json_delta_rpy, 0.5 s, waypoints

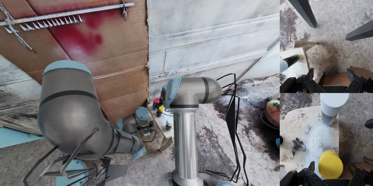R 601 -106 203, -6 6 -100, -53 84 8, 87. L 313 42 354, 0 0 -100, -34 94 0, 88. Camera 72 -10 1213, 56 12 -82, 11 -99 -7

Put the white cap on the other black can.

{"right": {"position": {"x": 83.2, "y": -157.3, "z": 6.2}, "rotation": {"roll": 0.3, "pitch": 0.1, "yaw": 0.0}, "grip": 1.00}, "left": {"position": {"x": -0.1, "y": 0.1, "z": -0.2}}}
